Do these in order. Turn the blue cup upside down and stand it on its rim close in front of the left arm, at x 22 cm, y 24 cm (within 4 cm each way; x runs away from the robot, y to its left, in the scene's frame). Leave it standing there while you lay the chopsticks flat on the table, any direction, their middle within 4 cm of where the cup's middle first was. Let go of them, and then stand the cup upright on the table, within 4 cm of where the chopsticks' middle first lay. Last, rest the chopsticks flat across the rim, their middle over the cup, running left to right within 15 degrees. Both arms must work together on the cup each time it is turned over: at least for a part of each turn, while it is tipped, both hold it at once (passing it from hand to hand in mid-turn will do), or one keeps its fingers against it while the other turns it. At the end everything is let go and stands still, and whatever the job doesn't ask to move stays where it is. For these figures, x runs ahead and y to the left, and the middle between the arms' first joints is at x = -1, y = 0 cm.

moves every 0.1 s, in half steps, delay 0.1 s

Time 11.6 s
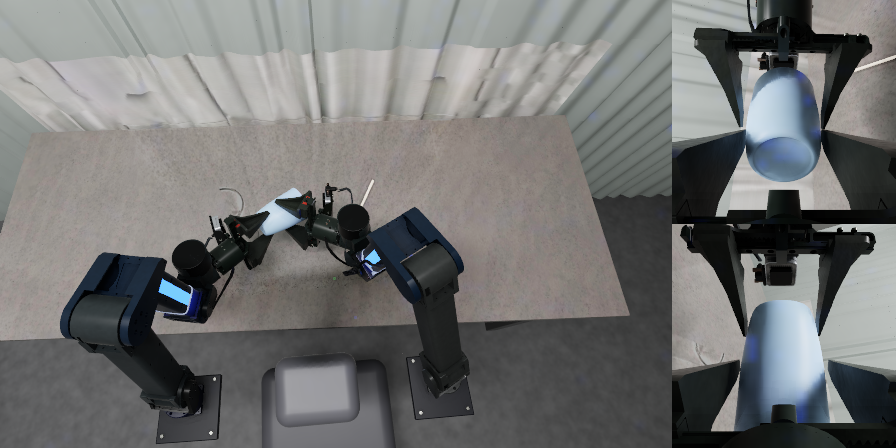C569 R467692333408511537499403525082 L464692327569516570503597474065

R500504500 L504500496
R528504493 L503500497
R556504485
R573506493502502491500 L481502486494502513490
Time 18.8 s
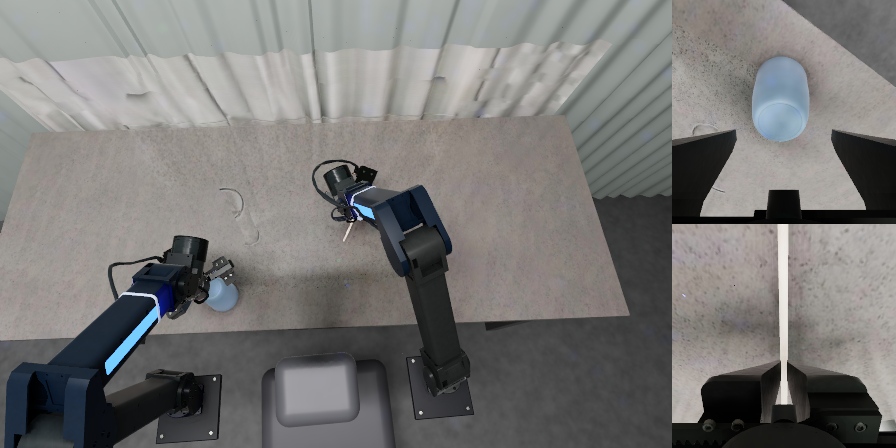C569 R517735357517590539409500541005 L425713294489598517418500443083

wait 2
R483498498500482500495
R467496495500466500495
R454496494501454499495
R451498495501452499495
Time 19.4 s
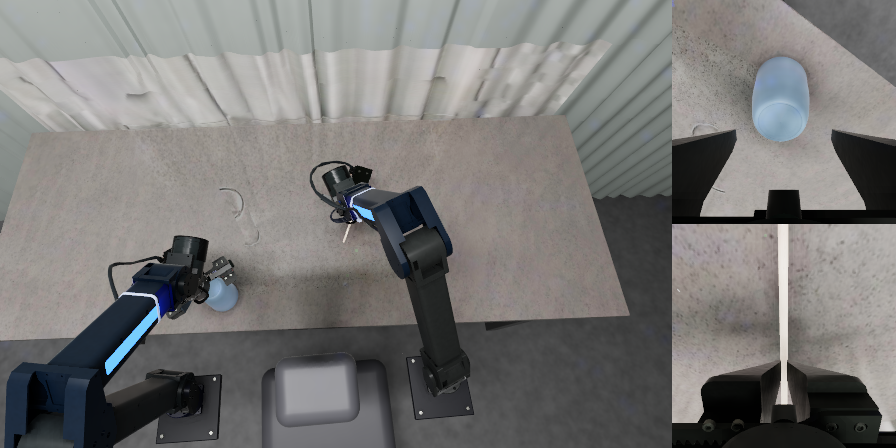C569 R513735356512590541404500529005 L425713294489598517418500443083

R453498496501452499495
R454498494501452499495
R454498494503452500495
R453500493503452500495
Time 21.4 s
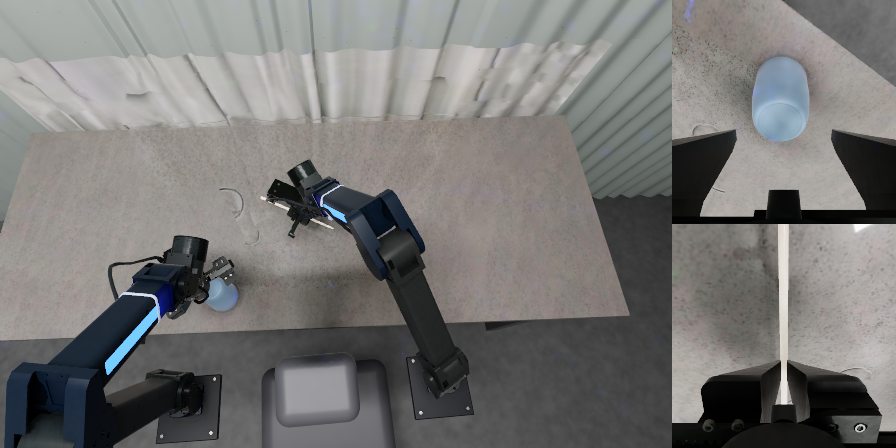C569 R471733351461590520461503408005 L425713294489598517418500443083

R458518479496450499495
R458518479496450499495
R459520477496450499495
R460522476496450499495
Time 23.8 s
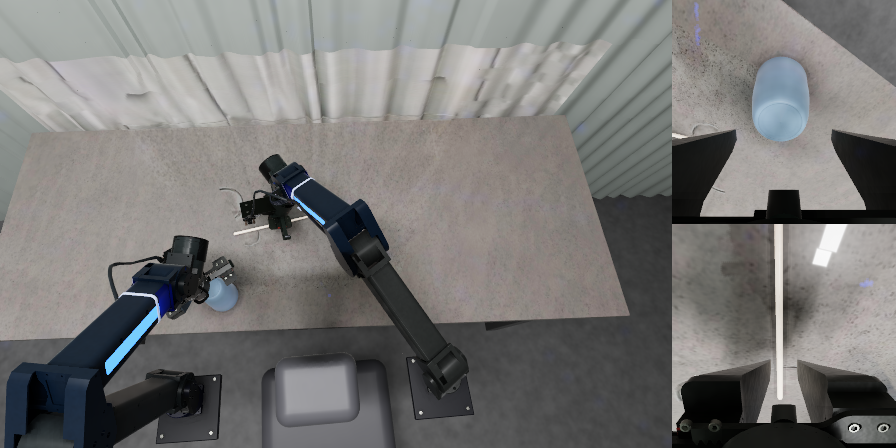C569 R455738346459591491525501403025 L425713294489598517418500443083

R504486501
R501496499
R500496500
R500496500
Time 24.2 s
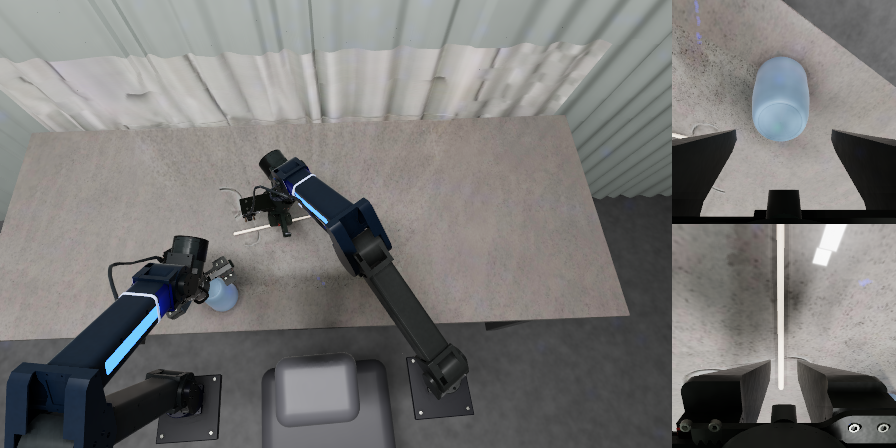C569 R455735346459591490525501403025 L425713294489598517418500443083

R500496500
R499496501
R500494503
R499494501
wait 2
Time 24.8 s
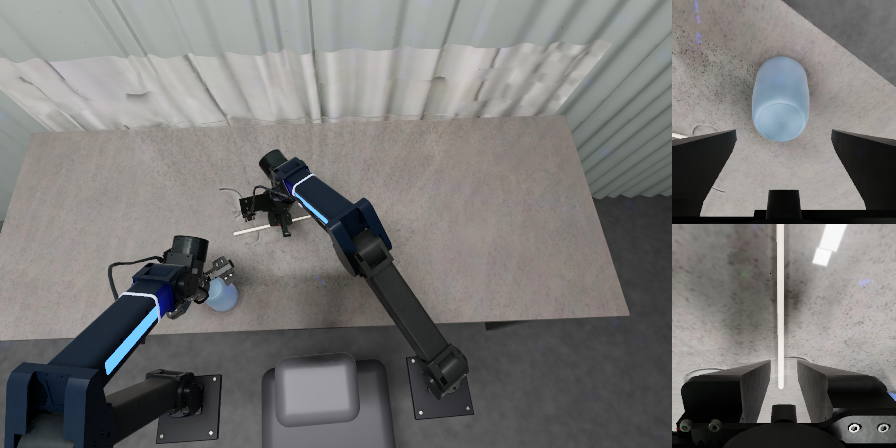C569 R455734346459591491525501403025 L425713294489598517418500443083

hold
hold
R510492501488512508540 L502516504
R520482499477522514540 L503530508
R524474500470530519540 L503540508
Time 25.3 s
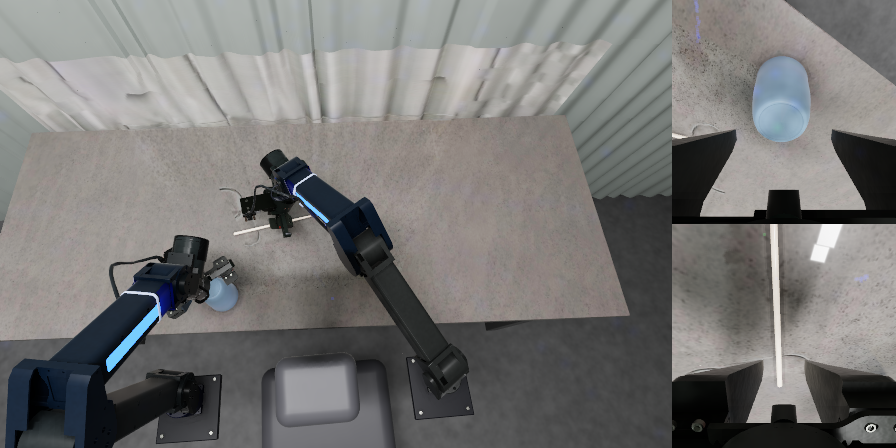C569 R456734345457589488522497402048 L425714294489598516418500443083

R524472500470530519526 L502540507
R518472495470530519513 L500540506
R515472489470530519500 L502542504
R515470489470530519500 L501534501
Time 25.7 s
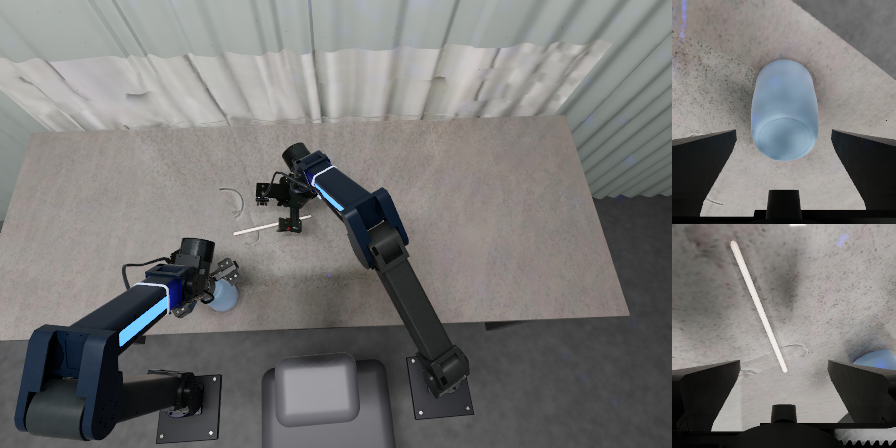C569 R462730345446582482506483402082 L425721295489598516417500443083

R514470491470530519500 L501526501
R516470490469530520500 L500514500503500500465
R516470490469530520500 L500506497501500501465
R515468492470530519500 L500502497500500500478
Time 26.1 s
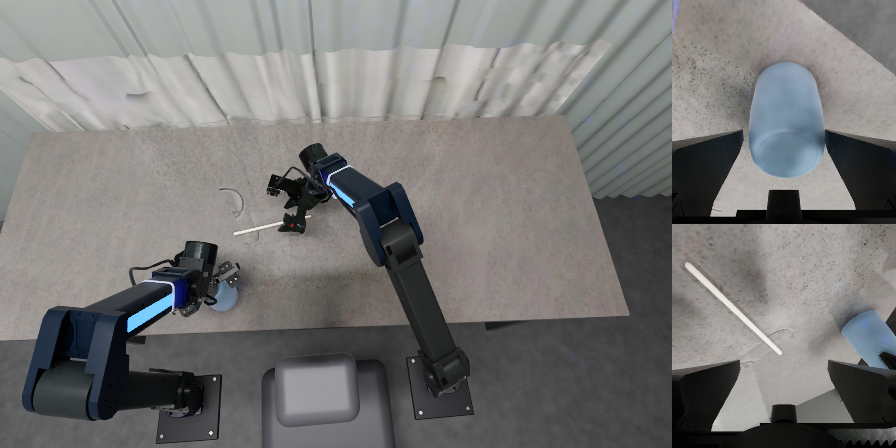C569 R466724342432570478489461409082 L425726296489598517417501444068

R515468492470530519500 L500502497500500500485
R514468491470528519500 L506480502504498493485
R515468492470530519500 L512458508509498484485
R515468492470530519500 L525446517514496469490
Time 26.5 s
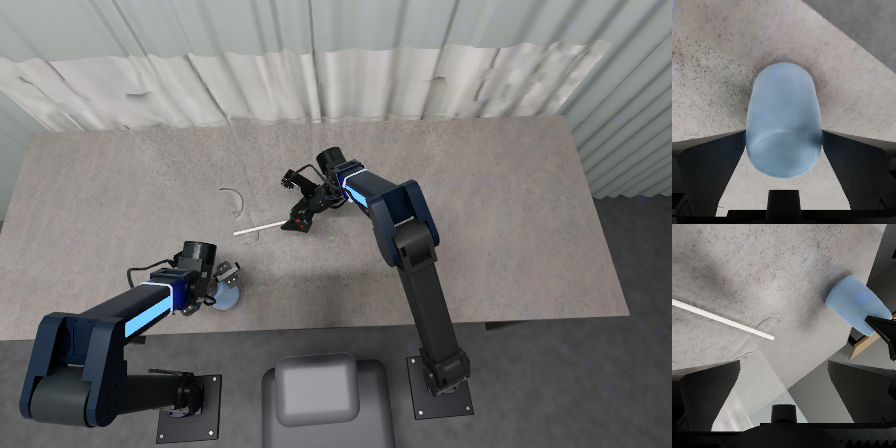C569 R469719340421558479478442422082 L426723296491598519418504443065

R514468493472530520500 L537444525517498462490
R514468493472530520500 L546448533517498459490
R514468493472530520500 L550450537519498458490
R514466493473530519500 L552452538519496458490
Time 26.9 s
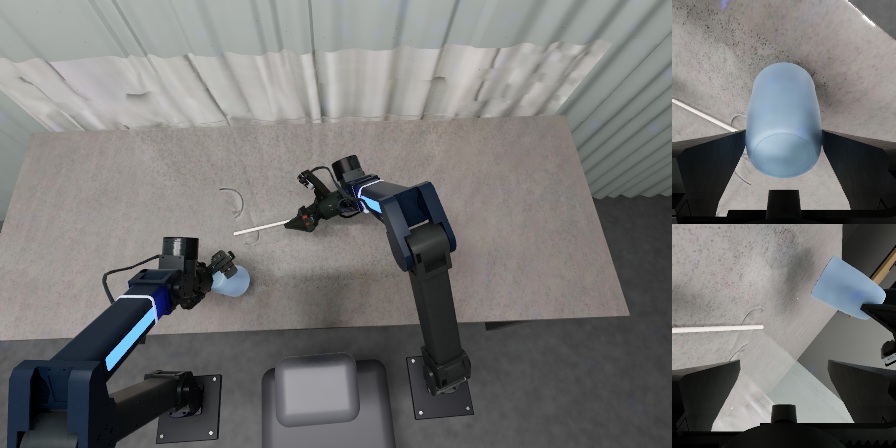C569 R473714337412546485471425440082 L432713301512595530423528443065

R515466495473530519500 L554452542520496456490
R514466496473530519500 L555454549523496456490
R514464496472530520500 L557454550523496456490
R515464495472530520500 L558454552524496457490
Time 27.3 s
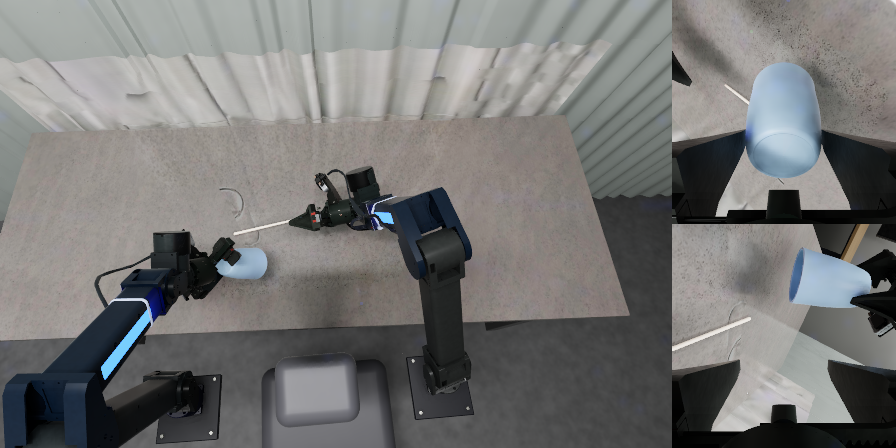C569 R476709334406534495470413462082 L441706308534585541435553446065

R515464495473530519500 L558458549523496456490
R515464495473530519500 L558462546523498456490
R515464498473532519500 L558462546523498456490
R517464499473534519500 L554464542524498455490
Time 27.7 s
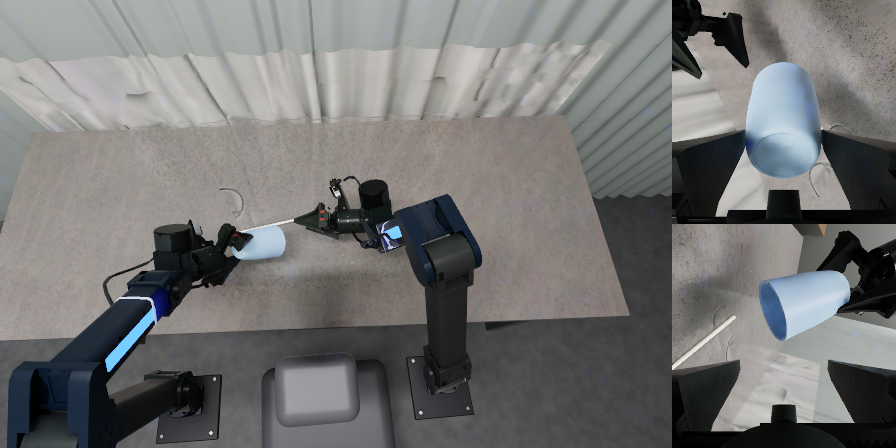C569 R479704331403524505475405482082 L449700316550570552451572451065

R517464499474534517500 L546466538524498455490
R516464500474534517500 L539468532526498456490
R516466500473534519500 L534468528526498456490
R513470501473534519500 L530468521526498456490
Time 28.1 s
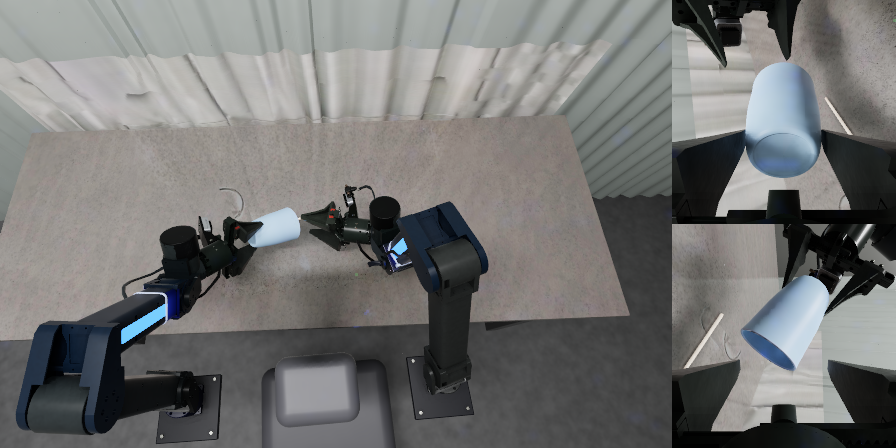C569 R483698328404516522485401508082 L458696323565545562476589460065

R511472499473532519500 L527468518528498456490
R509474502482524514500 L522470514525500466490
R510478504489518509500 L519470512518500476490
R509480502496510504500 L517476507512502487490
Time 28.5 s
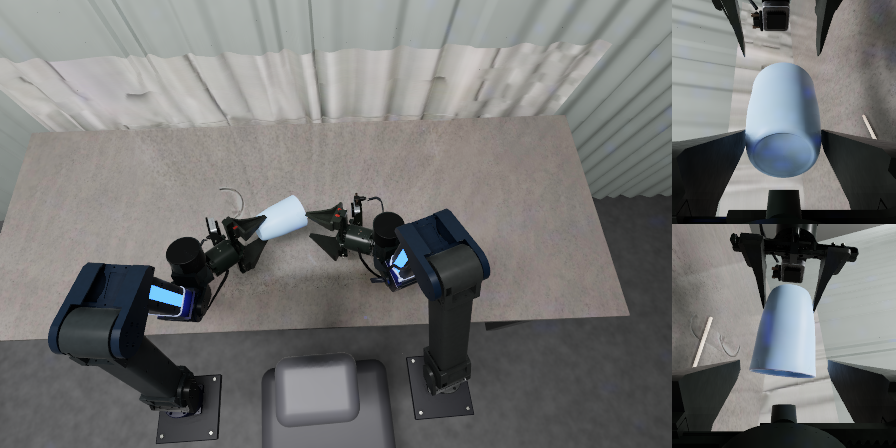C569 R484694326407512534496403525082 L462694326570522568499596471065

R508482499500506503500 L515486508507502495490
R506484500 L513490509
R503488500 L515494508
R502492504 L510498504
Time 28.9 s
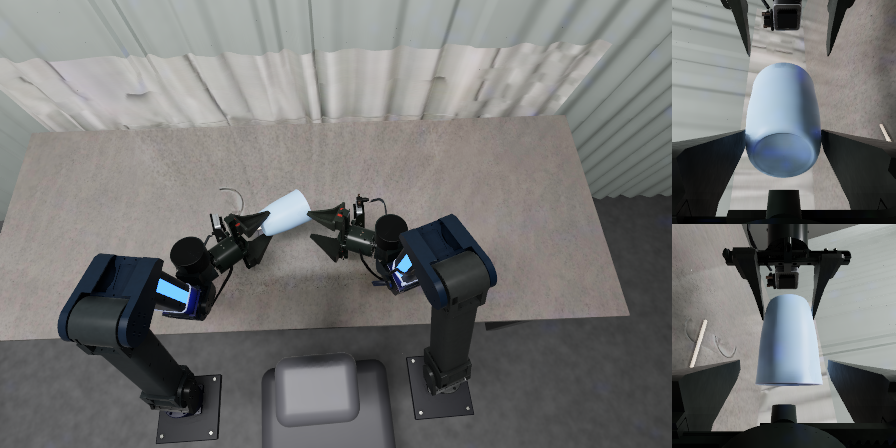C569 R485691325407511535498404526082 L464691328572517568502597474065

R502496504 L504500501
R502498504
R502498504
R502498507
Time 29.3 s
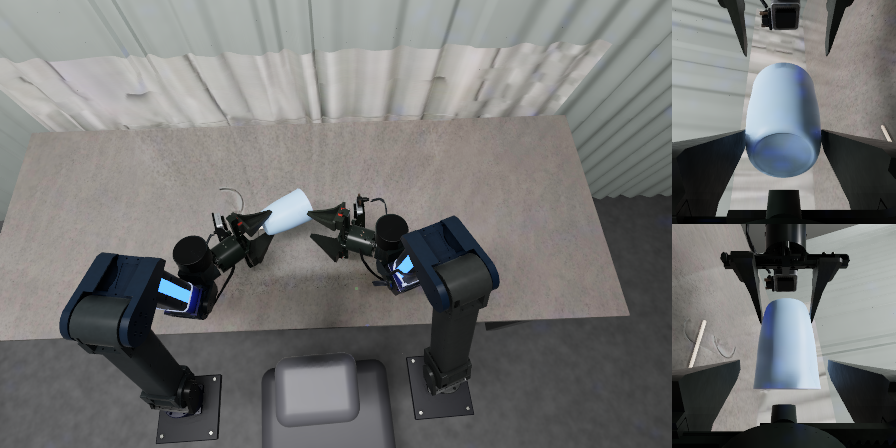C569 R485691325407511535498404527082 L465692328571517568502597474065

R502498507
R502498504
hold
hold
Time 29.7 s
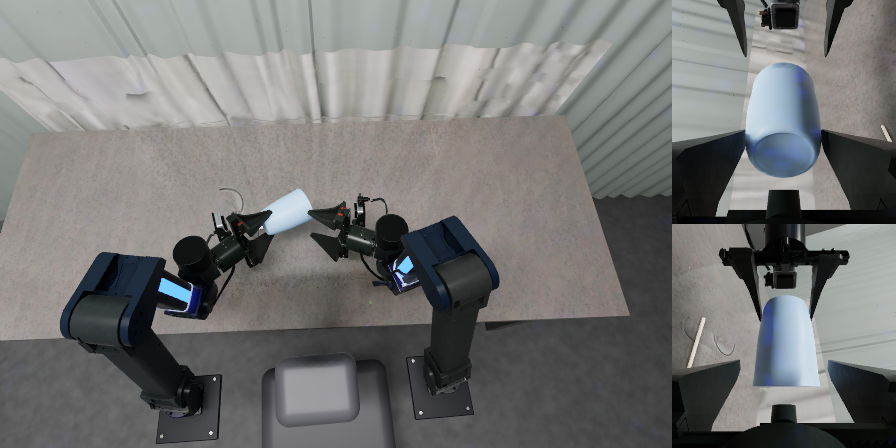C569 R485691326408511537499404526082 L465692328571517568502597474065

hold
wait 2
R475500510
R450502523
R436508527
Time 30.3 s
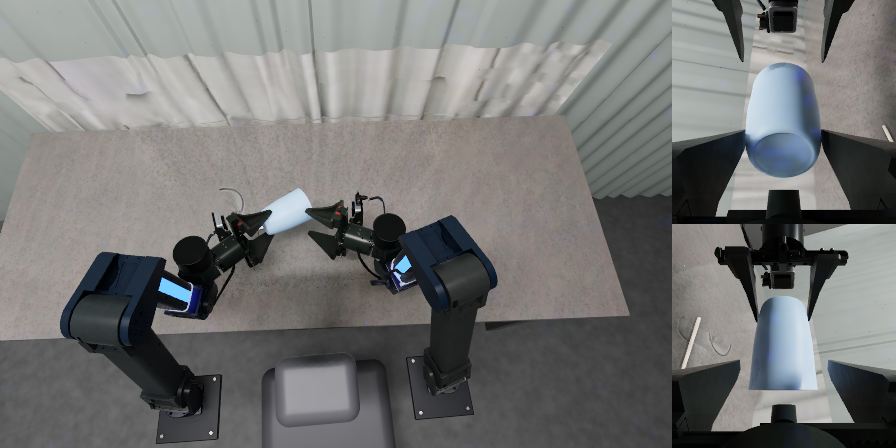C569 R482690327408510537499403524082 L465691328572516568502597475065

R438516528497502497500
R448516523
R457514521
R468512515
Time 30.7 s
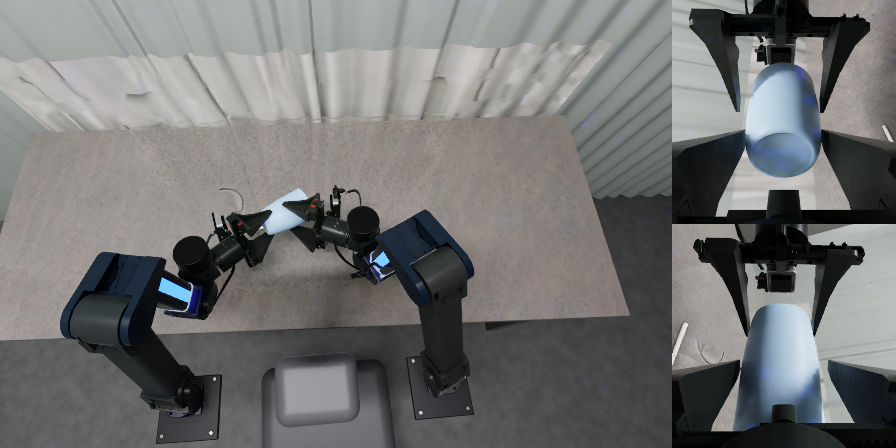C569 R471691332407510537499403524082 L465691328572516568502597475065

R479512511
R490510505497500497473
R497508503497500497473
R499504501499500499484
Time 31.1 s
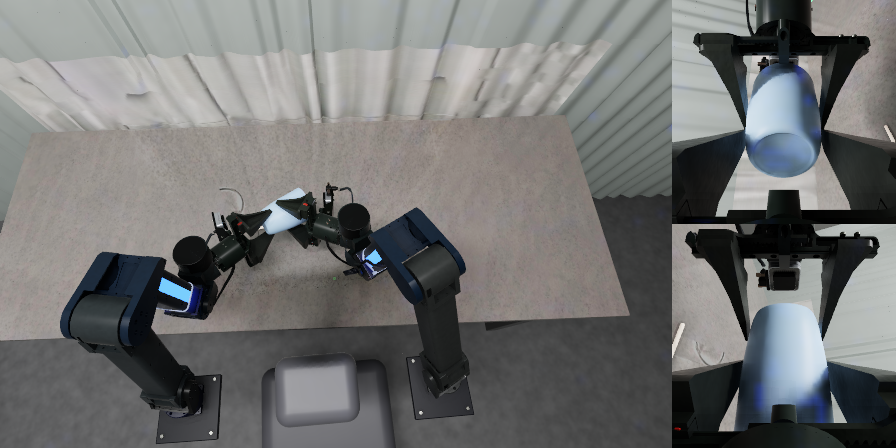C569 R468692334408511537498403525072 L465691328572516568502597475065

R499506501500498500484
R499504501500498500484
R500504500
hold
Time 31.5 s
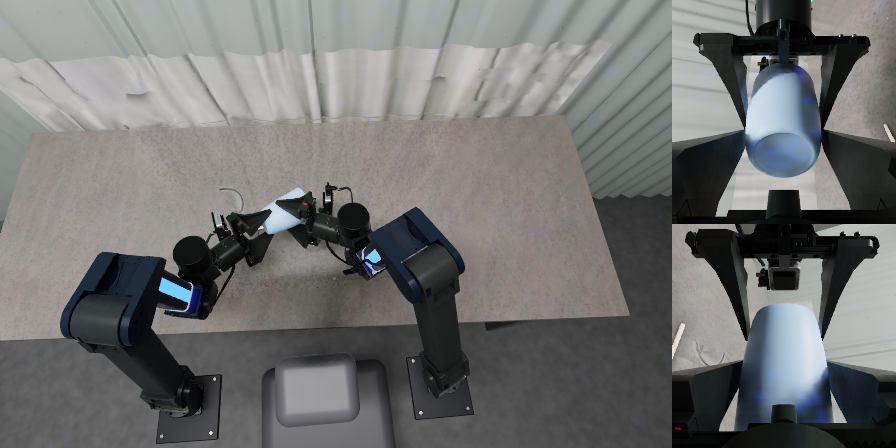C569 R467692334408511537498403525072 L465691328571516568502597475065

L501500499499502499520
L501500499499502499520
L501500499499500499515
hold
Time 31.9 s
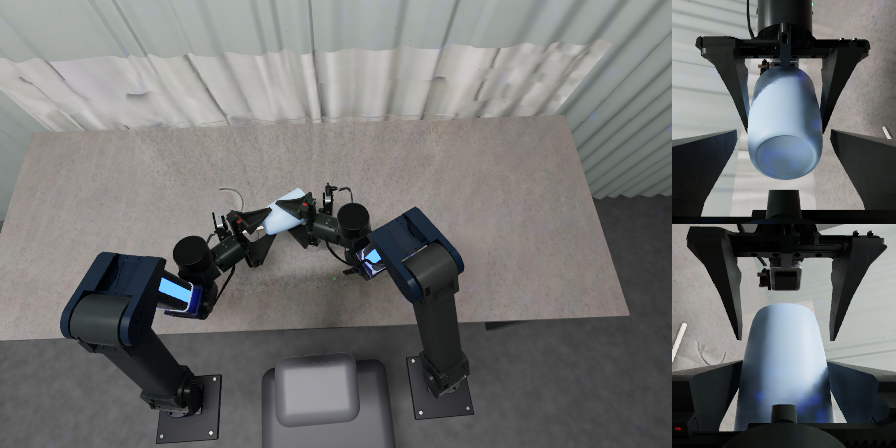C569 R467693334408511537498403525072 L465691328572516568502597475082

hold
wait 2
R519504512508502488490 L478500483
R540508524514502475490 L455500466501500501500
R559516536520502465490 L449508471512512511500
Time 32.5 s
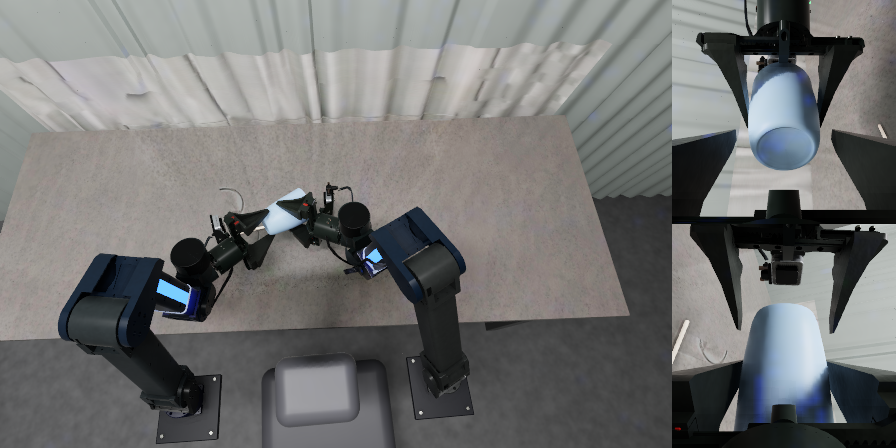C569 R469693335408514537494403522072 L462692326571517568503596473083

R563526534523500462490 L459516483524524521500
R563536531524500460490 L474528496529530528500
R561538530524498460490 L483534504527530529500
R560538532526498459490 L491538510527530529500
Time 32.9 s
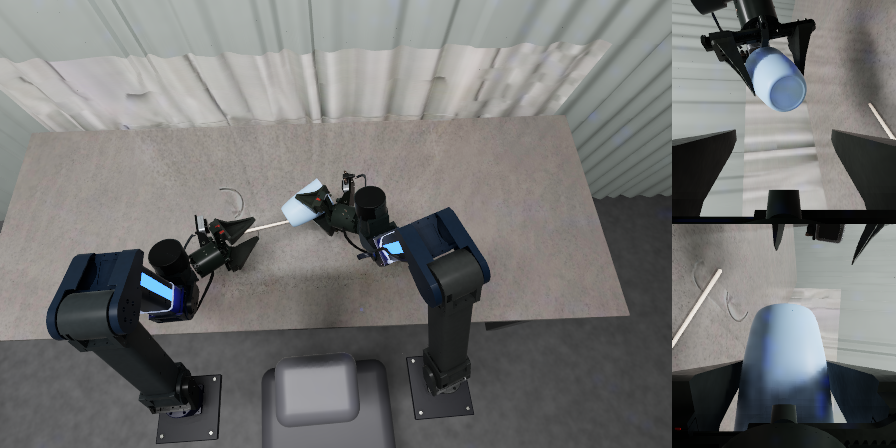C569 R481698342414530541471405509072 L455695325577518562489598486083

R560538532526500459490 L494538513527530529500
R560542532526500459490 L497538516527530529500
R562542533526502459490 L497538516526530528500
R562546533526502459490 L500540516526530528500
